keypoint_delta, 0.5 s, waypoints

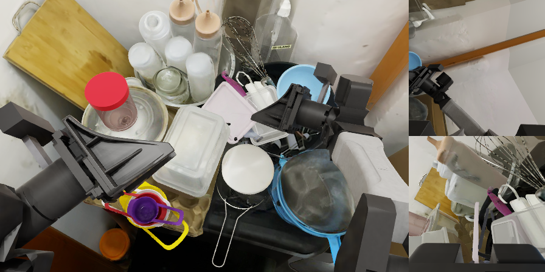R 111 581 386, -81 24 54, 50 76 41, 5. L -52 334 170, 78 -17 60, 5 -94 -33, 34. Camera 729, -1 86 51, 100 1 0

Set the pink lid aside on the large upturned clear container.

R531412492503480507493475500 L500500500500504501500495498
